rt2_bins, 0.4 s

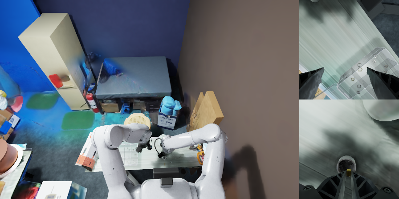R 312 -64 43, 1 1 -100, 50 -86 0, 5. L 340 110 152, 0 0 -100, -77 64 0, 59. Camera -84 77 1257, 63 -2 -78, -4 -100 0

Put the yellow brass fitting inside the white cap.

0 128 127 122 128 129 127 208 128 128 128 128 128 128 71
